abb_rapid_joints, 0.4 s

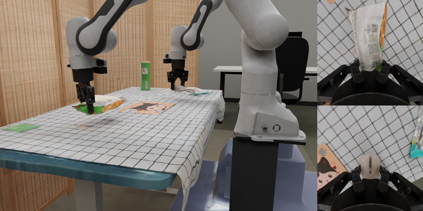R joints -17 1 14 -156 -1 158 -11, 403 -274 74, 1 -1 -100, -59 -81 0, 58. L joints 11 31 -4 -110 0 138 91, 613 324 62, -4 -4 -100, -78 63 1, 62. Camera 43 1215 286, 30 -93 -20, -95 -30 0
T_ROB_R: MoveAbsJ [-17.1,1.0,14.2,-156.1,-0.9,157.7,-11.5], vmax, fine, tool0;
T_ROB_R: g_MoveTo 58.0;
T_ROB_L: MoveAbsJ [10.9,30.9,-3.5,-109.7,0.2,138.0,91.3], vmax, fine, tool0;
T_ROB_L: g_MoveTo 62.4;

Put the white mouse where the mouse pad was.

T_ROB_R: MoveAbsJ [-16.8,-4.8,14.6,-156.6,2.5,151.9,-14.6], vmax, fine, tool0;
T_ROB_R: g_MoveTo 18.0;
T_ROB_L: MoveAbsJ [4.0,23.5,-10.7,-120.9,7.1,143.7,101.1], vmax, fine, tool0;
T_ROB_L: g_MoveTo 22.5;
